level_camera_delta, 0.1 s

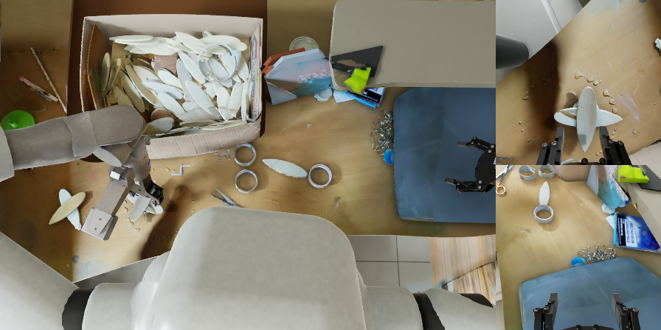R 416 869 227, -61 71 36, 34 -18 92, 69. L -222 960 177, -8 98 -19, -92 0 40, 45. Camera 1021, 0 97 25, 100 0 0

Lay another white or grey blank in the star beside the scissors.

R500500500500500500501 L497502498500504499501
